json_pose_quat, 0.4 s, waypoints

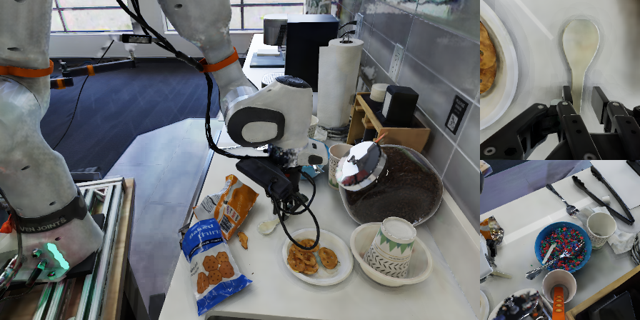R 494 -3 20, -4 -1 -100, -45 90 1, 27. Camera 295 -525 557, 15 82 -56, 98 -21 -4
{"arm": {"position": [0.494, -0.003, 0.020], "rotation": [0.018, 0.229, -0.973, 0.001], "gripper": 0.027}}

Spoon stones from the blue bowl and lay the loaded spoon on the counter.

{"arm": {"position": [0.499, 0.000, 0.012], "rotation": [0.005, 0.230, -0.973, -0.002]}}
